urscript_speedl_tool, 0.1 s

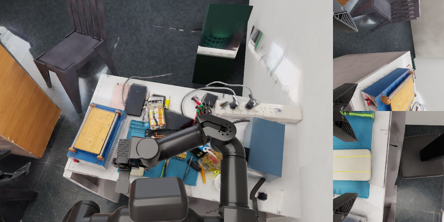R -150 1071 236, 0 100 3, -99 0 10, 103. L -588 964 263, 40 57 71, 87 1 -50, 103. Camera 1093, -1 90 43, 100 1 0

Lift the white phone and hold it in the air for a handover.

speedl(in_tool([-0.001, 0.000, -0.004, -0.02, 0.00, 0.01]), a=5) # right
rq_move(0) # right
speedl(in_tool([0.000, 0.000, 0.000, 0.00, 0.00, 0.00]), a=5) # left
rq_move(0) # left
